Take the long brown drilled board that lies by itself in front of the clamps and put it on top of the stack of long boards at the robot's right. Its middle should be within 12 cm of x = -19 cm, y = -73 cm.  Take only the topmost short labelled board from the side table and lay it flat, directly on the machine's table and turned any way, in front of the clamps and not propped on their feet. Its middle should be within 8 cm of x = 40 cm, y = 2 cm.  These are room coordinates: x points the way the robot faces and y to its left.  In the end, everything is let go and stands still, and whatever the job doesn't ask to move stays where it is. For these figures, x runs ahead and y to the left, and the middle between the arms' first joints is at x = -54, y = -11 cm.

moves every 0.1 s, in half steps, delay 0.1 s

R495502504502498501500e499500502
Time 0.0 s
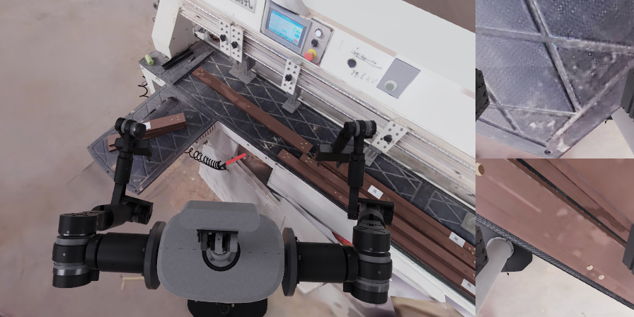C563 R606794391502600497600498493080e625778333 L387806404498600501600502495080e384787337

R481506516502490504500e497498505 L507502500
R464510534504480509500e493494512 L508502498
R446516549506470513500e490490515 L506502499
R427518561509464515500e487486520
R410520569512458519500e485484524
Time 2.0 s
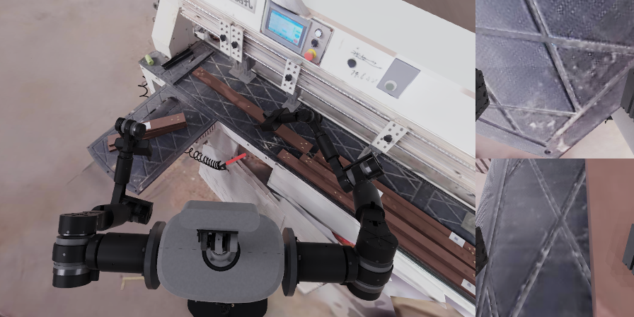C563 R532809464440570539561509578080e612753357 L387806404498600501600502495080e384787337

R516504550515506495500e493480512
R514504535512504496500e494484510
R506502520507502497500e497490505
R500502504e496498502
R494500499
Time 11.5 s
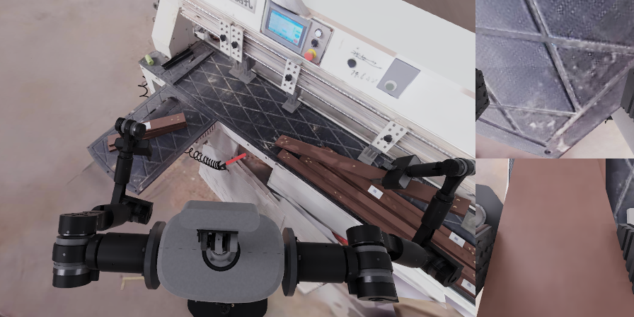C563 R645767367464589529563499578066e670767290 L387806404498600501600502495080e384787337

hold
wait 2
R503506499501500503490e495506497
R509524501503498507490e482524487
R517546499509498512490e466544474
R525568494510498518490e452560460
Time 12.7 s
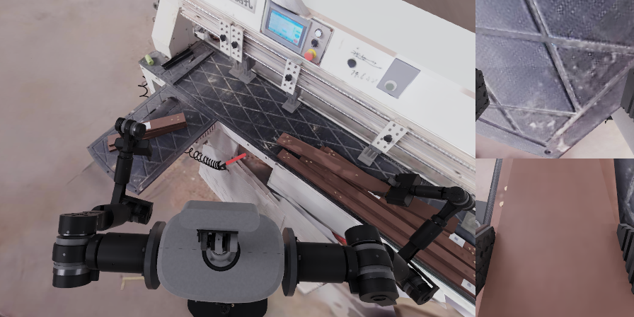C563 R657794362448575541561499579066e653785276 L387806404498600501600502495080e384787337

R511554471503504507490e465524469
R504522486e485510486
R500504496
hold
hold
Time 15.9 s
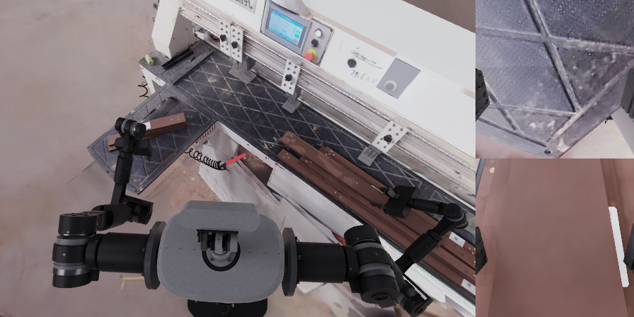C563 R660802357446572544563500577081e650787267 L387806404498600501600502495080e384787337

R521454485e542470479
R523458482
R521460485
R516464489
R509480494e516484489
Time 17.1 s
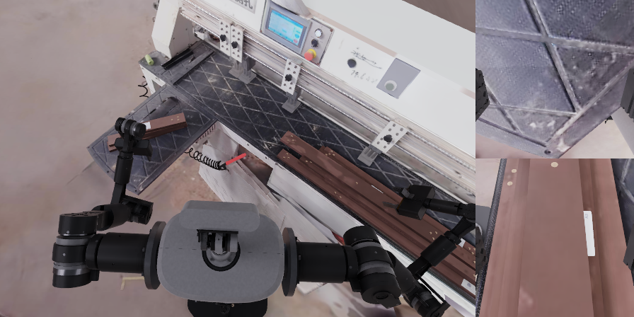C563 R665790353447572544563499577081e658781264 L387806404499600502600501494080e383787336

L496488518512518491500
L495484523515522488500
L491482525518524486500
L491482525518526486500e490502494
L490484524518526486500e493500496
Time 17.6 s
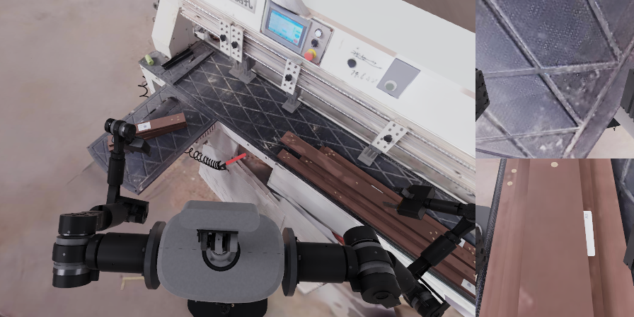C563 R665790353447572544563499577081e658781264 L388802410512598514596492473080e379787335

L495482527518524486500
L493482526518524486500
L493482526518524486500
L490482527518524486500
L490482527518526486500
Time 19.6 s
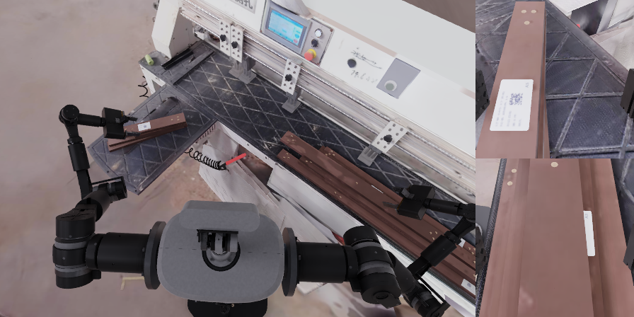C563 R665790353447572544563499577081e658781264 L384785435578558524529500404080e359774345

hold
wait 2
L500506507e498496503
L496524526e491486511
L490546543e482476517
L482558548e479470522
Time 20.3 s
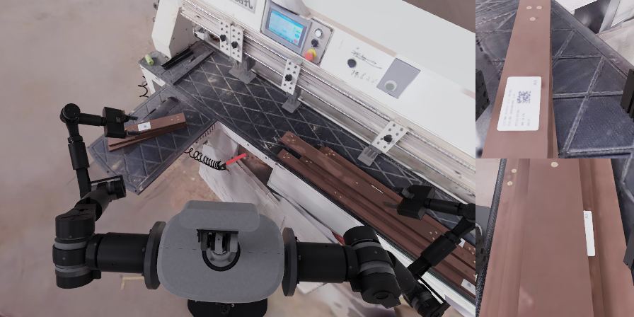C563 R665790353447572544563499577081e658781264 L383790440578558524529501404080e358772346

L477556540497498501500e480470521
L484538525e487480513
L492514509e494492506
hold
hold
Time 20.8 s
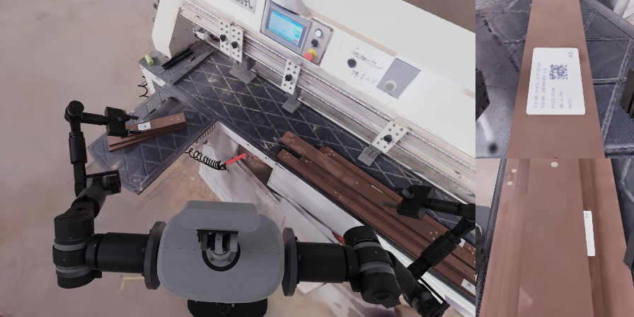C563 R665790353447572544563499577081e658781264 L380798446578558524530500405080e355767349

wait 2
L500512500e501504498
L500536500e502506497
L503540499e503506495
L504520498e504504498
L501506498
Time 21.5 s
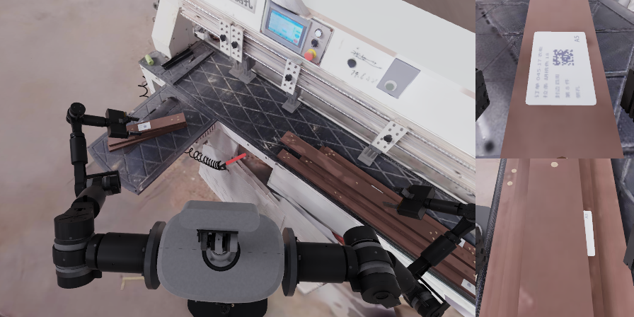C563 R665790353447572544563499577081e658781264 L380803447577558525530500405080e355767349

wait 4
L501504498
L502506497
L500504496500500500460
L499502497500500500460
L500500500500500500460
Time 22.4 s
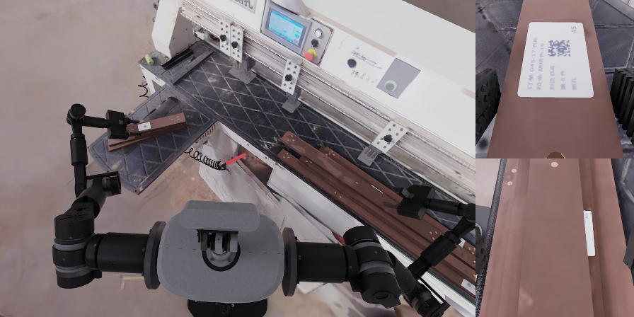C563 R665790353447572544563499577081e658781264 L379804446577558525530500405061e355768349

L500500500500500500460
L500500500500500500460
L500500500500500500460
L500492500
L500484500
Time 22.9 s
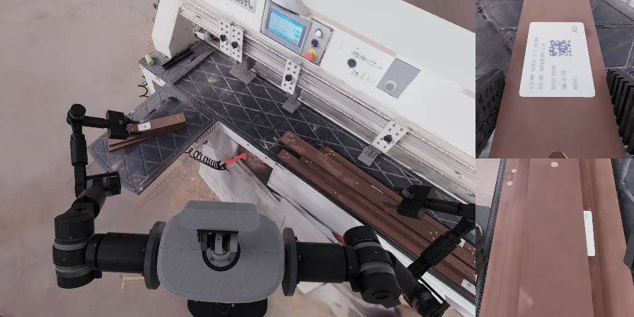C563 R665790353447572544563499577081e658781264 L379804446577559525530500405057e355769348

L505476503500496500490
L508470505500490500490
L518472509502478501490
L528476512502468501490
L536482511500464500490
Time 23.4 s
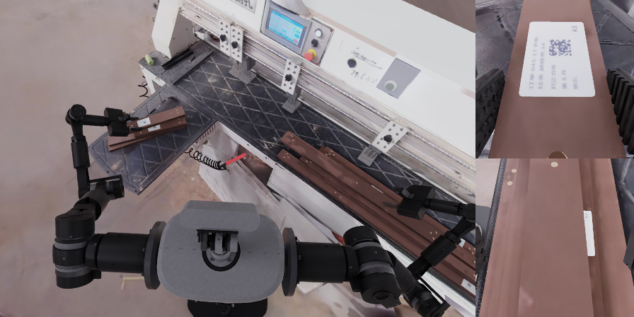C563 R665790353447572544563499577081e658781264 L382797448571560537546500411057e360774344

L538482512501464498490
L538480512503466499490
L536480513500466500490
L539480513501466498490
L539480513503464499490
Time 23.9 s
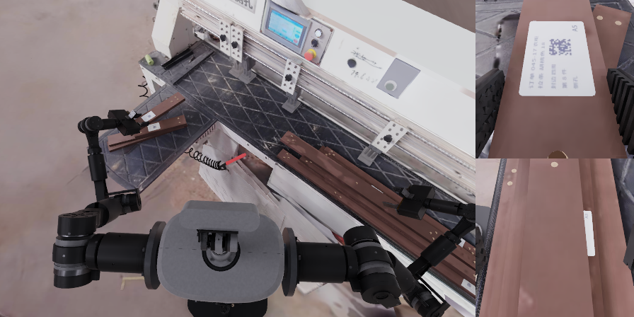C563 R665790353447572544563499577081e658781264 L388793452556560557571500430057e375784337

L540478511501464498490
L542478512501466498490
L543478515501466498490
L544478513501466498490
L544476513501466498490
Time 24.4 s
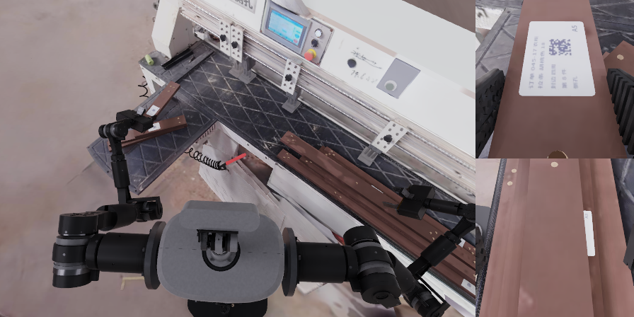C563 R665790353447572544563499577081e658781264 L396788456533560573591500459057e396789333

L544476513501466498490e558500489
L544478513501466498490e544500490
L541478514502468501490
L535482512500472500490
L536482511499476497490e528492504
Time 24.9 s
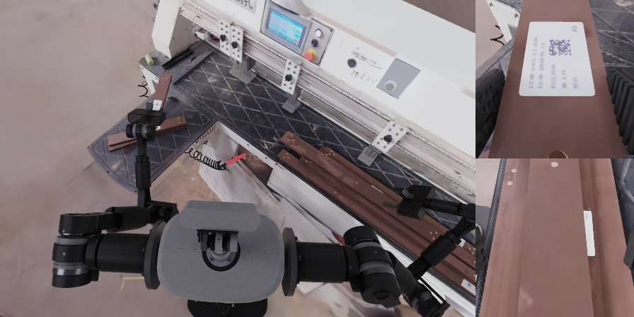C563 R665790353447572544563499577081e658781264 L405782460504559580600501494057e413788331

L522490507501486498490e496500502
L508498503
hold
hold
hold
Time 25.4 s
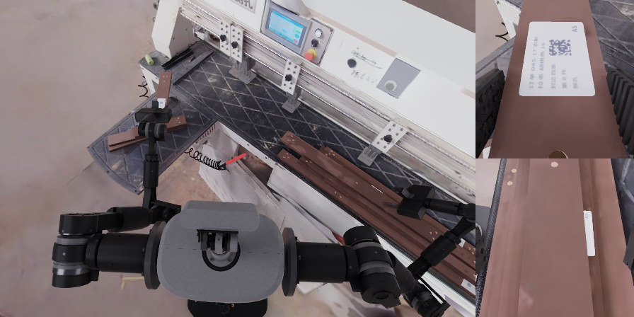C563 R665790353447572544563499577081e658781264 L408781460501559581600499500057e417787332

hold
L505502503e501498503
L519506514e502494508
L540514530497498498490e504488517
L560522544e506482525
L575526554498498496490e510478530
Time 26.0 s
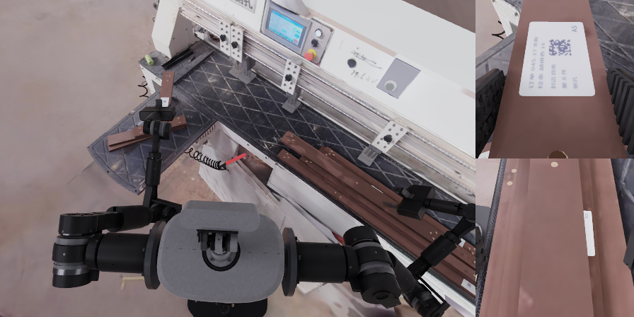C563 R665790353447572544563499577081e658781264 L413783465500560580600498501057e417785334

L590532556e512474533
L602534559498498499490e512470538
L609538556e512466541
L611540553e515462540
L608544546e518460539
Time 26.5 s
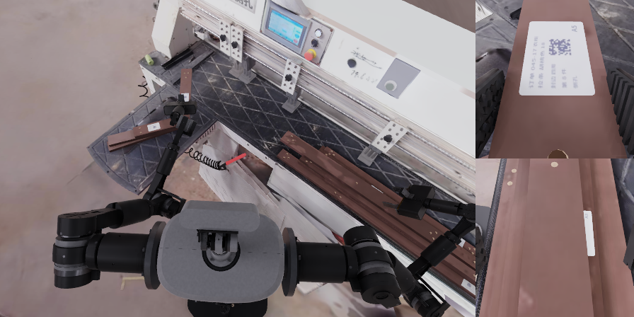C563 R665790353447572544563499577081e658781264 L440794481499561580600496505057e420777344

L603546538502502504490e516460538
L597546530504504505490e516460536
L583548521502504504490e515460533
L568548516502504504490e513460532
L556544512501504506490e513462529
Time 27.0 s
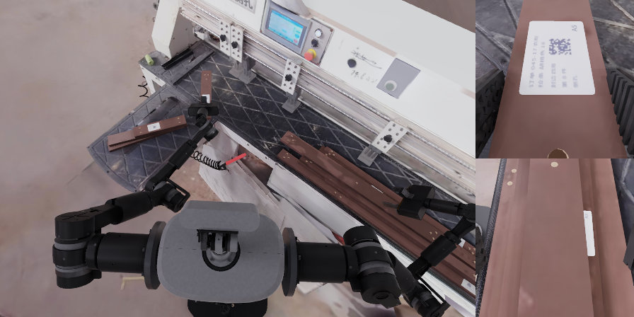C563 R665790353447572544563499577081e658781264 L461806488499559581600497503057e424768352

L542538508500504504490e513466525
L530528505e510474518
L520522503501504503490e507482511
L511514502e503490507
L503506499e501496503
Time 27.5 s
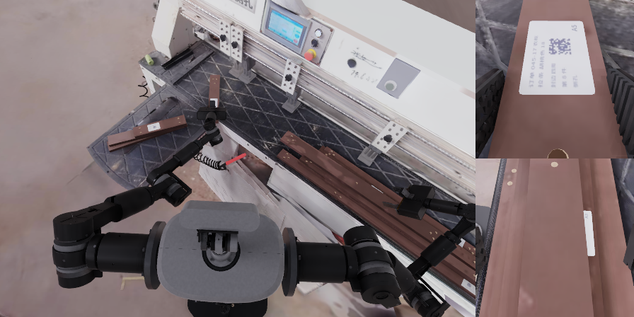C563 R665790353447572544563499577081e658781264 L470816489500559581600500501057e426762357

hold
hold
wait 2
L502508501e502494504
L500528500e502490508
L500532500e502488508
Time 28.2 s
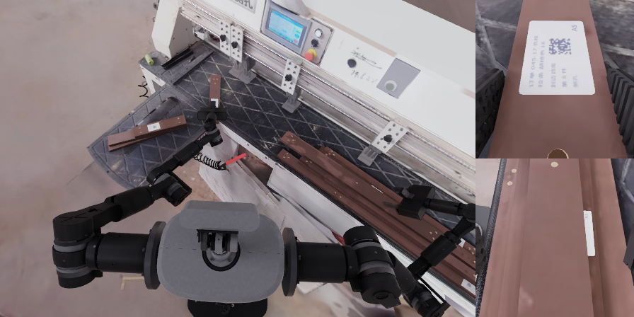C563 R665790353447572544563499577081e658781264 L470818490500558581600499500057e426761358

L498516499e501492506
L498504499
hold
L498504499
L498504499
L498504499
hold
L499504497
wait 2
L500504500500500500524
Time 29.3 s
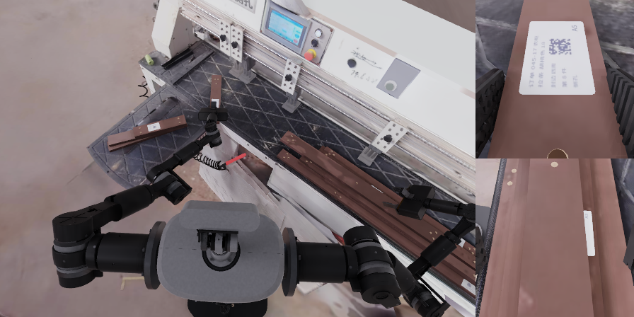C563 R665790353447572544563499577081e658781264 L471818490500557582600500500057e426759359

L500504500500500500524
L499504497500500500517
hold
hold
hold
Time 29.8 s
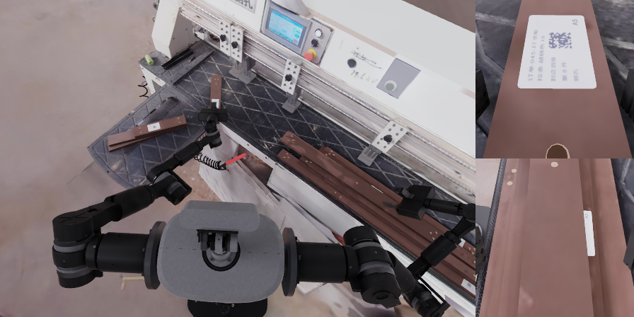C563 R665790353447572544563499577081e658781264 L471819490500558582600500500080e426760358

L500490496
L499480490
L500468481
L500460474e469534485
L502458471e461528495
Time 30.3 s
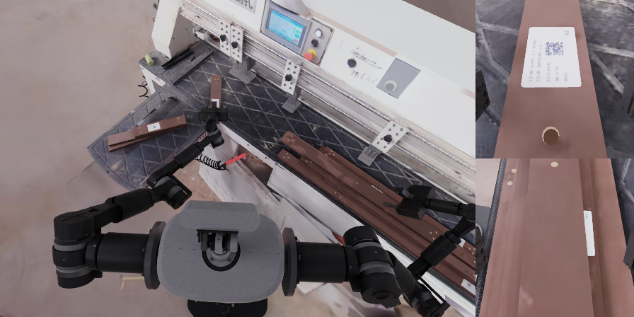C563 R665790353447572544563499577081e658781264 L472812486501558581600499500080e425765355

L497456475
L499462478
L500468481
L500482488e475500510
L500494496e476494516
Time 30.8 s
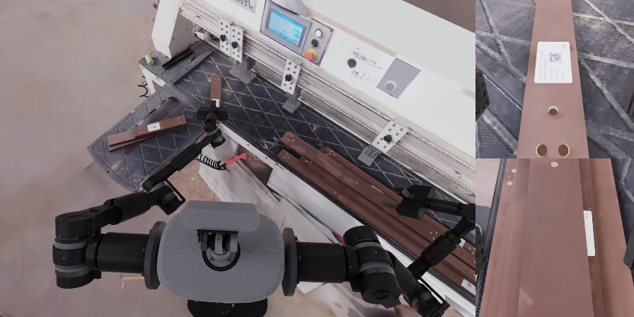C563 R665790353447572544563499577081e658781264 L472804481501558581600499500080e420770353

L493498503
hold
hold
hold
hold
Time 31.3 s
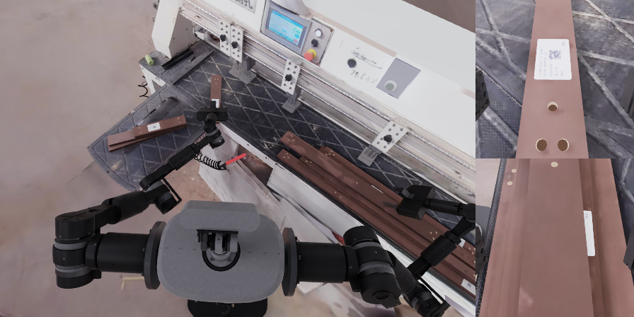C563 R665790353447572544563499577081e658781264 L472804480501558581600499500080e417769354

hold
hold
hold
hold
hold
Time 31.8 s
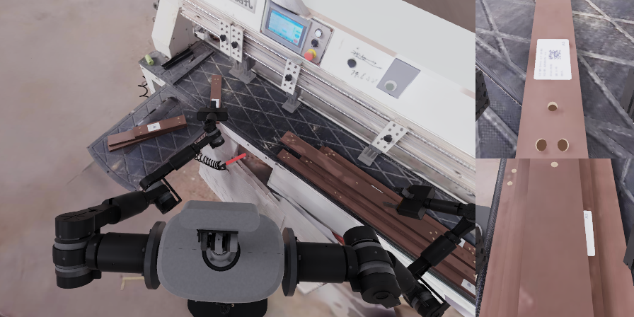C563 R665790353447572544563499577081e658781264 L472804480501558581600499500080e417769354

hold
hold
hold
hold
hold
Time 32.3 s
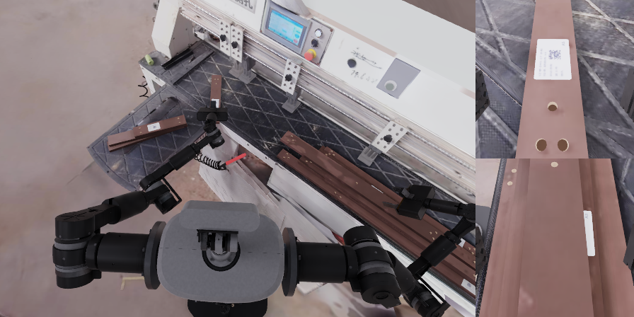C563 R665790353447572544563499577081e658781264 L472804480501558581600499500080e417769354

done
